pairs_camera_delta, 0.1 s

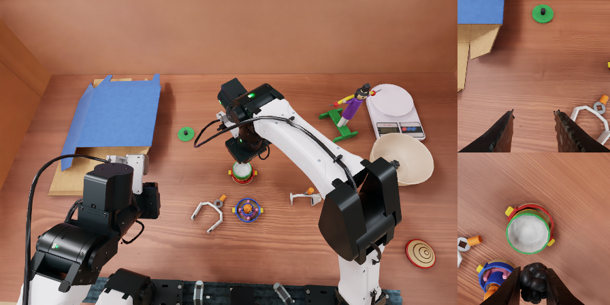R 47 9 682, -3 40 92, 82 -52 25, 20. L -187 80 577, 5 -23 97, 100 1 -5, 33. Camera 752, -4 -44 -90

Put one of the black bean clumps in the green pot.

R: position x=-12 y=+4 z=+22 rotation rx=+0.8 ry=+1.3 rz=-0.3 grip=-12 | L: grip=-1
